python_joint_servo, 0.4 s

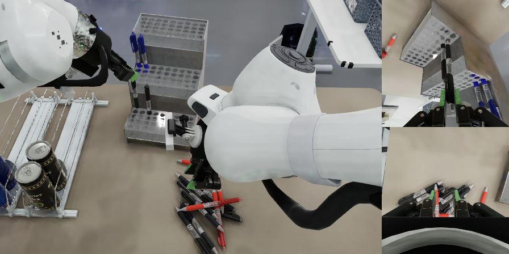R joints 46 -6 -2 -137 30 145 -76, 372 -11 127, -1 38 -92, 99 13 5, 29. L joints -1 2 -21 -122 -34 151 -120, 605 133 206, 33 -48 -81, 82 58 0, 15. Camera 8 5 719, 65 -2 -76, 0 -100 2
right.servo_j([0.795, -0.111, -0.037, -2.396, 0.518, 2.527, -1.321])
right.gripper.move(0.029)
left.servo_j([-0.015, 0.028, -0.362, -2.125, -0.597, 2.629, -2.092])
left.gripper.move(0.015)

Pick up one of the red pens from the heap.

right.servo_j([0.791, 0.060, 0.056, -2.257, -0.007, 2.347, -0.875])
right.gripper.move(0.028)
left.servo_j([-0.020, 0.051, -0.364, -2.104, -0.579, 2.636, -2.110])
left.gripper.move(0.000)
